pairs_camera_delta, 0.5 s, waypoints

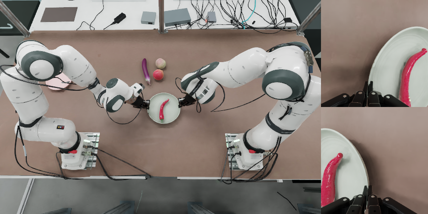R 133 -7 1179, -46 42 78, 88 9 47, 5. L -88 6 1181, 47 35 81, 88 -17 -44, 5. Camera 1127, -2 -40 -92

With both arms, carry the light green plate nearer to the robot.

R: position x=+5 y=+1 z=+17 rotation rx=+0.5 ry=+1.6 rz=+0.7 grip=-5 | L: position x=+9 y=+1 z=+14 rotation rx=-0.6 ry=+0.4 rz=-0.3 grip=-4
